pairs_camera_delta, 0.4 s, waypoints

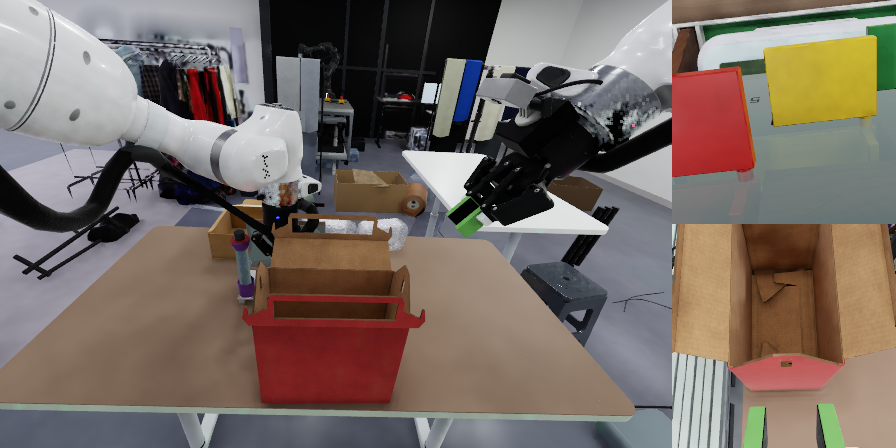R 180 -5 408, -66 66 36, -2 -49 87, 30. L -126 95 677, -6 87 49, 100 4 6, 11. Camera 532, 6 -87 -49

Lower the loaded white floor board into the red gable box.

R: position x=+0 y=+0 z=+0 rotation rx=+0.0 ry=+0.0 rz=+0.1 grip=+1 | L: position x=+1 y=-21 z=-12 rotation rx=+0.0 ry=+0.0 rz=-0.1 grip=-11
